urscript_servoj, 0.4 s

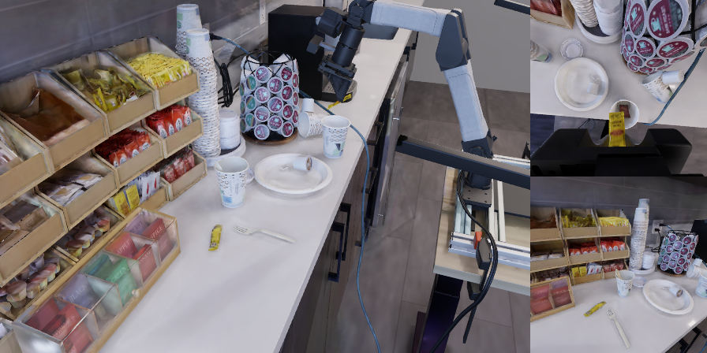R joints -7 115 120 -77 -5 -13, 403 -46 205, 31 5 -95, 12 -99 -1, 29. Camera 119 1219 681, 33 -80 -50, -92 -38 0
servoj([-0.1233, 2.0134, 2.0934, -1.3442, -0.0831, -0.2258])
rq_move(155)

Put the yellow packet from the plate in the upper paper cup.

servoj([-0.1541, 2.0945, 2.1822, -1.3919, -0.0799, -0.3182])
rq_move(162)
